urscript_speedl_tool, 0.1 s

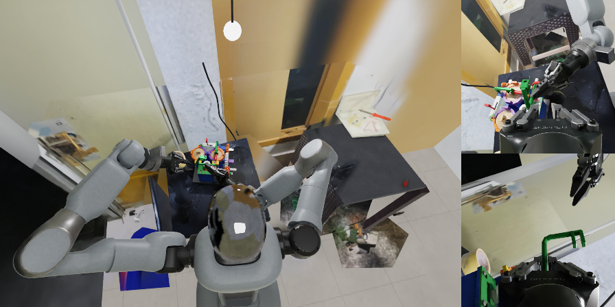R -139 1006 582, -78 -17 60, 35 -91 20, 10. L -192 910 522, 56 77 30, 16 25 -95, 23. Camera 1247, -2 84 54, 100 2 0

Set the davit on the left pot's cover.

speedl(in_tool([0.054, 0.037, -0.056, -0.14, 0.27, -0.21]), a=5) # right
rq_move(255) # right
speedl(in_tool([0.000, 0.000, 0.000, 0.00, 0.00, 0.00]), a=5) # left
rq_move(200) # left
